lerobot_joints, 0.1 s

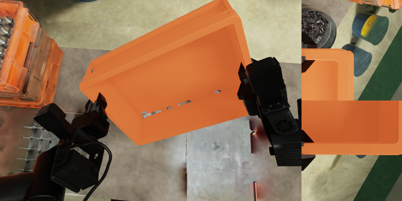R joints -70 -57 43 -125 -123 67 -78, 499 -207 495, 88 0 -48, 23 -87 43, 11. L joints -60 68 -80 -148 102 -23 79, 440 178 385, 87 -1 -49, 23 -87 43, 11. Camera 279 23 960, 27 1 -96, 3 -100 0
{"right_j1.pos": -70.2, "right_j2.pos": -57.3, "right_j3.pos": 43.0, "right_j4.pos": -124.7, "right_j5.pos": -123.2, "right_j6.pos": 66.7, "right_j7.pos": -77.6, "right_grip.pos": 11, "left_j1.pos": -59.8, "left_j2.pos": 68.0, "left_j3.pos": -79.6, "left_j4.pos": -147.7, "left_j5.pos": 101.7, "left_j6.pos": -23.1, "left_j7.pos": 79.0, "left_grip.pos": 10}

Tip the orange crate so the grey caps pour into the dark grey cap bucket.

{"right_j1.pos": -78.8, "right_j2.pos": -47.2, "right_j3.pos": 46.6, "right_j4.pos": -116.0, "right_j5.pos": -116.9, "right_j6.pos": 71.1, "right_j7.pos": -78.4, "right_grip.pos": 0, "left_j1.pos": -60.9, "left_j2.pos": 69.7, "left_j3.pos": -77.3, "left_j4.pos": -140.5, "left_j5.pos": 103.7, "left_j6.pos": -24.2, "left_j7.pos": 67.7, "left_grip.pos": 0}
